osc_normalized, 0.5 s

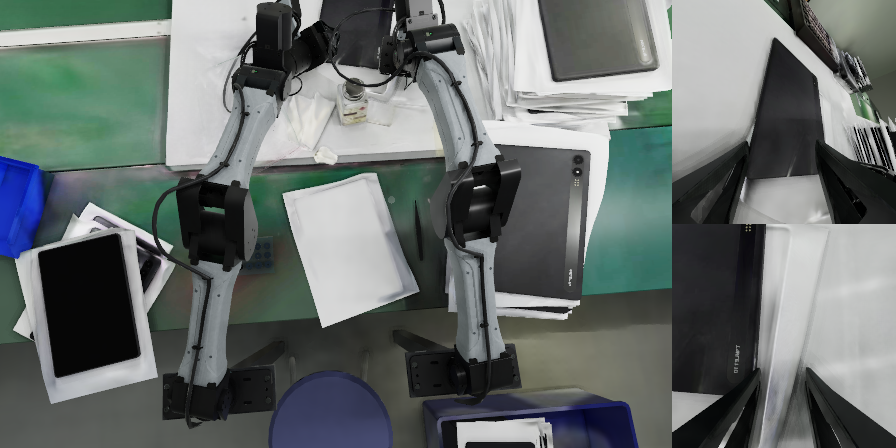R 629 -176 46, 51 -4 -86, -17 -98 -6, 45. L 672 -14 66, 67 -52 -53, -7 -75 66, 70. Camera 145 1 766, 20 -2 -98, -8 -100 0

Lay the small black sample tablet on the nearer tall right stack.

[0.000, -0.001, -0.004, 0.000, 0.000, 0.000, 0.07, 0.000, 0.011, 0.112, -0.311, 0.106, -0.041, -0.83]
